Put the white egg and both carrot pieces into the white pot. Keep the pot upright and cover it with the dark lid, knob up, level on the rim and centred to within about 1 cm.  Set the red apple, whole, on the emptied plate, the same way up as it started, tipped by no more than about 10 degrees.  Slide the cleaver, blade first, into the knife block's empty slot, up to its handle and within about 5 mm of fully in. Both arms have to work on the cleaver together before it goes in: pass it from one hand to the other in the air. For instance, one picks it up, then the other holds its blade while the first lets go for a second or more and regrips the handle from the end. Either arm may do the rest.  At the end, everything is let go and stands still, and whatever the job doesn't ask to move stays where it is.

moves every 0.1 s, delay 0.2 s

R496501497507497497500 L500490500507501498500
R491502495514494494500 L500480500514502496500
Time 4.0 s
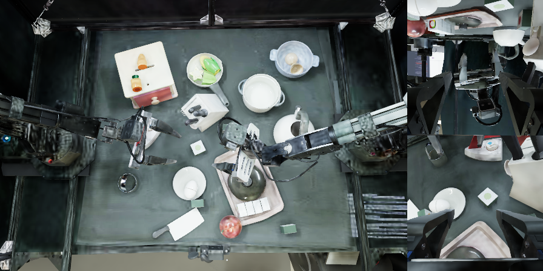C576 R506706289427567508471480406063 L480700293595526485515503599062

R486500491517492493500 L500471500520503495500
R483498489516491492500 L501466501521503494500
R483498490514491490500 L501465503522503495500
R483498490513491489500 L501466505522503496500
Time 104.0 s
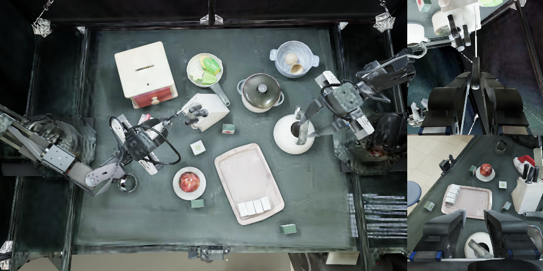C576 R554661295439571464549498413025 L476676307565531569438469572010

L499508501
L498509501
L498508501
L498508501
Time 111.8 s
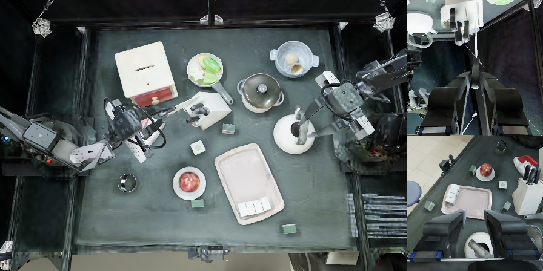C576 R554661295439571464549498413025 L474674311574533559443484581010

L495504509495500497492
L494504509494499497492
L494505509494499497492
L496505507496499498492
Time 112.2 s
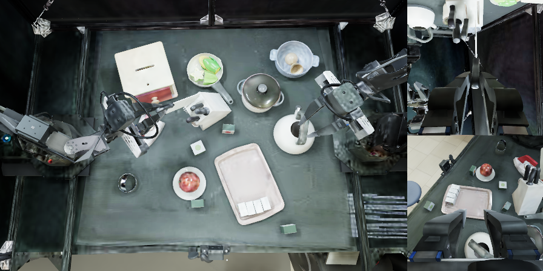C576 R554661295439571464549498413025 L472673314576533556443492582010

L497506505
L498507503
L499506502
L499506502
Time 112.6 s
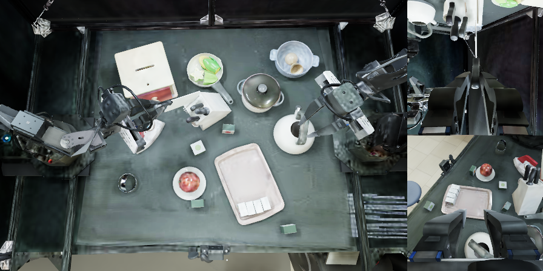C576 R554661295439571464549498413025 L471673315577533555443498582010

L499506502
L499506502
L499504501
hold
hold
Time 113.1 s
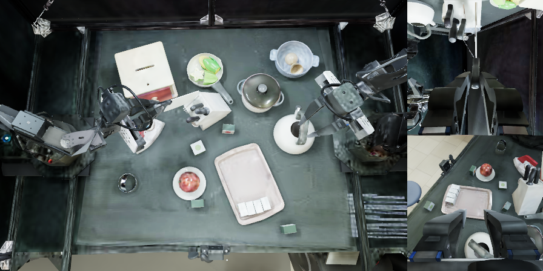C576 R554661295439571464549498413025 L471674316577533555442498581010

hold
L500501501496501507492
L500499502493501513492
L502496502493500509492
L502493500495500502492
L502494498
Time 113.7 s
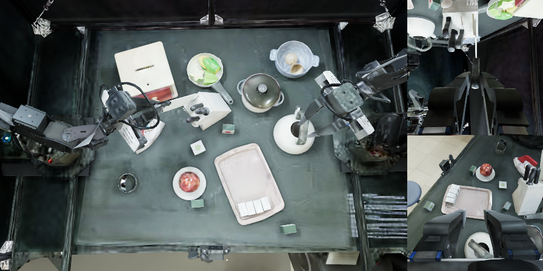C576 R554661295439571464549498413025 L470676316573543553443494582010

L502495498
L502494498
L502494498
L501495499
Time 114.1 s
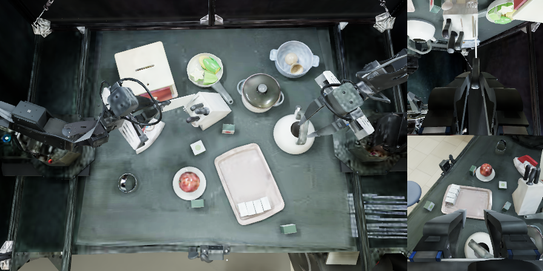C576 R554661295439571464549498413025 L470676316572546552443495582010

L501496499
L501498499
hold
hold
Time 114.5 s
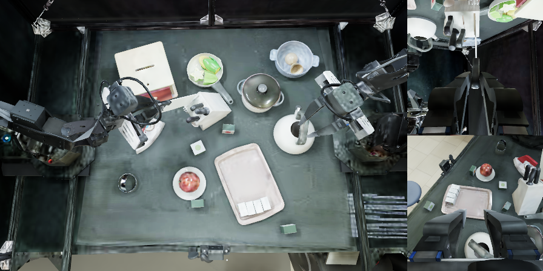C576 R554661295439571464549498413025 L471675316572545552443496582010

hold
L500503500
L500506500
L500507500
L499509501
L498508501
L498507501
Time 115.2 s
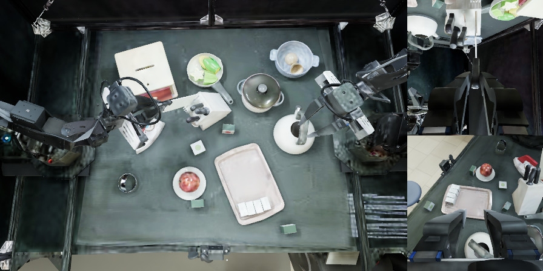C576 R554661295439571464549498413025 L471674316573544552444497582010

L498507501
L498507500
L499505501
L499503501
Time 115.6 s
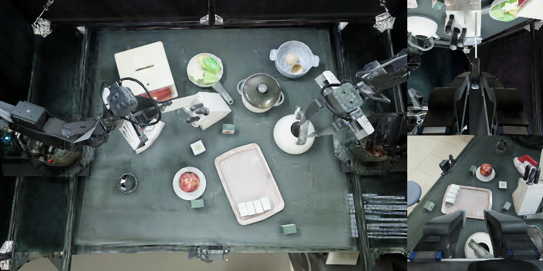C576 R554661295439571464549498413025 L471675316573545552444497582010

hold
hold
hold
hold
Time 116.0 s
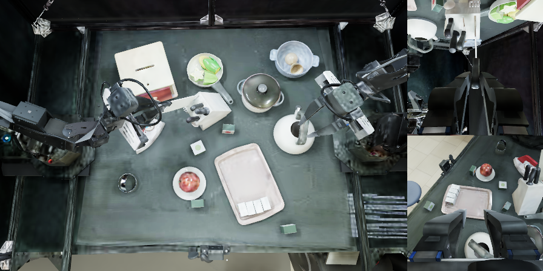C576 R554661295439571464549498413025 L471676316573545552443497582010

L501503500
L501506500
L501506500
L501503501
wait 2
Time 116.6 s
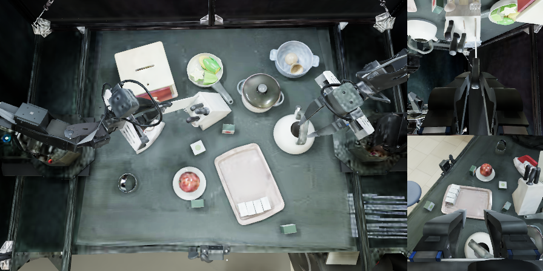C576 R554661295439571464549498413025 L471677316573545552443497582010

hold
L503499503497500503492
L506499506495499506492
L510495508493499508492
L511494507492499509492
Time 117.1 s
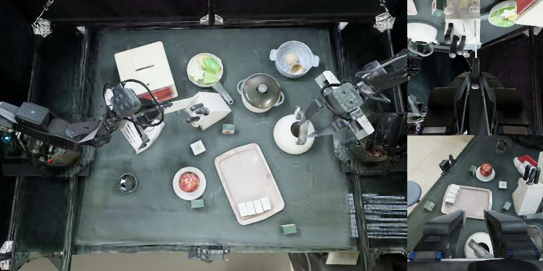C576 R554661295439571464549498413025 L471678317572548551444496583010

L511493507492499509492
L510494505493499508492
L508494504494499505492
L507495504495499504492
